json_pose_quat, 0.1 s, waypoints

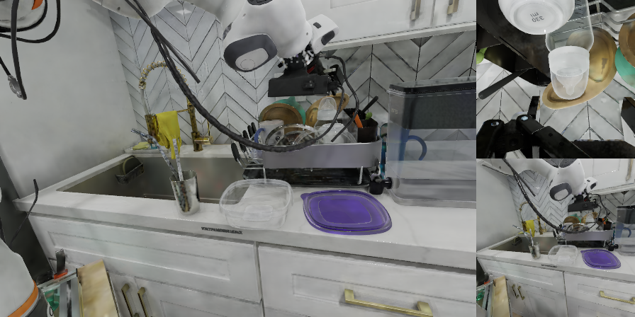R 777 -52 489, 77 23 -60, -27 96 2, 84. Camera 184 -480 557, 53 78 -33, 80 -59 -11
{"arm": {"position": [0.777, -0.052, 0.489], "rotation": [0.441, -0.118, 0.887, 0.071], "gripper": 0.084}}

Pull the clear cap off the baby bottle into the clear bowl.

{"arm": {"position": [0.788, -0.049, 0.478], "rotation": [0.433, -0.126, 0.890, 0.066]}}
